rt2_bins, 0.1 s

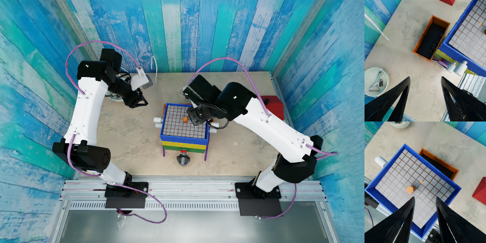R 237 -13 307, 43 26 -86, 54 -84 1, 37. L 322 206 294, 25 -43 -86, -88 -48 -1, 59. Camera -108 22 852, 49 3 -87, 1 -100 -2

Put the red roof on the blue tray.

0 133 120 130 128 126 119 150 128 128 128 128 128 128 93
